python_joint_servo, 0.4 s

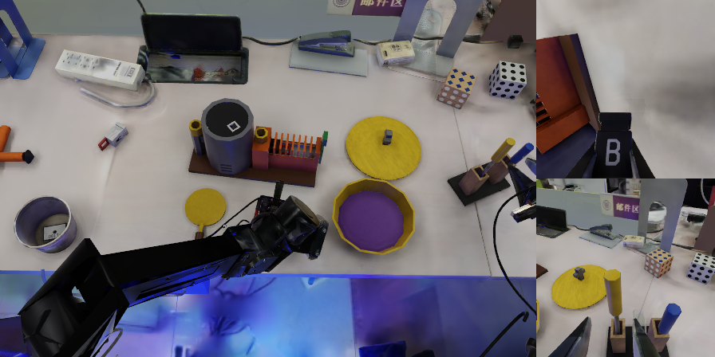R joints -41 86 46 7 -61 -30, 365 -433 173, 89 37 -28, 39 -92 0, 33. L joints -54 112 69 -14 -32 62, 343 -11 46, 68 -6 -73, -70 25 -67, 26. Camera -11 8 840, 47 -2 -88, -2 -100 1
right.servo_j([-0.719, 1.498, 0.802, 0.125, -1.064, -0.528])
right.gripper.move(0.033)
left.servo_j([-0.939, 1.954, 1.212, -0.244, -0.555, 1.091])
left.gripper.move(0.026)

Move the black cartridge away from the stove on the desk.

right.servo_j([-0.719, 1.495, 0.795, 0.149, -1.066, -0.512])
right.gripper.move(0.034)
left.servo_j([-0.964, 1.942, 1.171, -0.168, -0.614, 0.751])
left.gripper.move(0.000)
